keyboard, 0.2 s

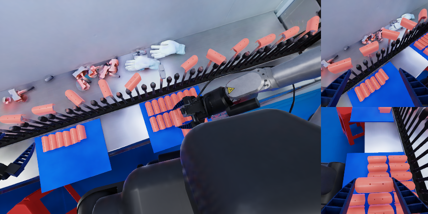R 77 708 124, -69 70 -19, -29 -3 96, 74. L -460 528 12, 22 57 79, 96 1 -28, 102. Camera 843, 0 97 24, 100 0 0

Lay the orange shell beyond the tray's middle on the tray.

R> d11 f27 s33 q1 x7
